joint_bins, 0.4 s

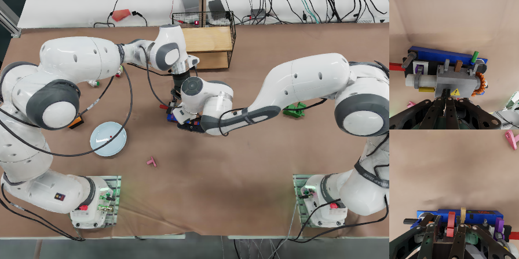R joints 29 35 36 -103 -31 128 -86, 311 39 112, 3 -1 -100, 20 98 -1, 34. L joints -19 30 -23 -101 -15 114 -31, 390 80 156, -45 -13 -88, 1 -99 15, 0. Camera -57 34 1055, 33 2 -94, -1 -100 -2

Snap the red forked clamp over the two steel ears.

132 129 130 128 130 126 137 103 128 128 128 128 128 128 128 1
